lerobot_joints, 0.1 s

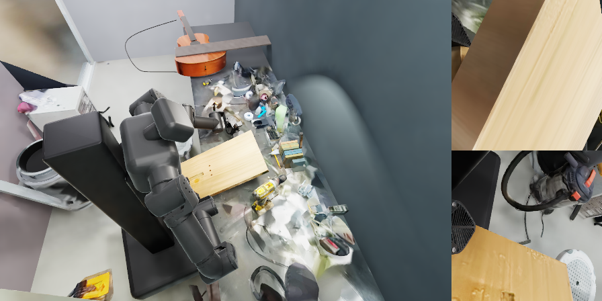R joints -27 -52 96 -133 -11 34 20, 33 36 -8, -28 65 -71, 95 28 -12, 0. L joints -33 22 -27 -32 12 -31 -76, 476 134 21, 13 -93 -34, -99 -14 -1, 62. Camera 68 -577 1203, 20 55 -81, 94 -34 0
{"right_j1.pos": -27.1, "right_j2.pos": -52.2, "right_j3.pos": 95.6, "right_j4.pos": -132.9, "right_j5.pos": -11.1, "right_j6.pos": 34.4, "right_j7.pos": 19.7, "right_grip.pos": 0, "left_j1.pos": -33.2, "left_j2.pos": 21.7, "left_j3.pos": -26.6, "left_j4.pos": -32.1, "left_j5.pos": 12.1, "left_j6.pos": -31.0, "left_j7.pos": -76.2, "left_grip.pos": 57}

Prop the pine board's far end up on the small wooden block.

{"right_j1.pos": -27.1, "right_j2.pos": -52.4, "right_j3.pos": 95.6, "right_j4.pos": -132.3, "right_j5.pos": -10.9, "right_j6.pos": 34.9, "right_j7.pos": 19.4, "right_grip.pos": 0, "left_j1.pos": -33.2, "left_j2.pos": 21.7, "left_j3.pos": -26.6, "left_j4.pos": -31.9, "left_j5.pos": 12.0, "left_j6.pos": -30.9, "left_j7.pos": -76.2, "left_grip.pos": 72}
